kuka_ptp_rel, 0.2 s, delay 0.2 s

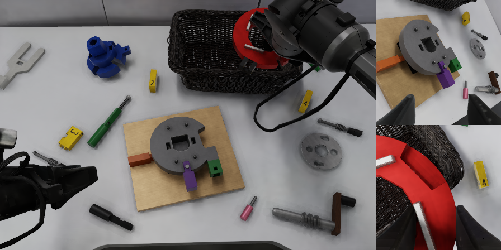R joints 31 106 -95 -29 67 78, 427 -180 207, 46 -23 -86, -60 -79 -11, 31. L joints 14 50 -20 -70 60 61, 195 164 194, 49 -72 -49, -34 -67 66, 39. Camera -9 9 698, 50 -1 -87, -1 -100 1

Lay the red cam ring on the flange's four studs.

R: PTP_REL {A1 2.41, A2 0.33, A3 0.67, A4 0.59, A5 0.18, A6 0.54}
R: GRIP(0.6)
L: GRIP(40.0)
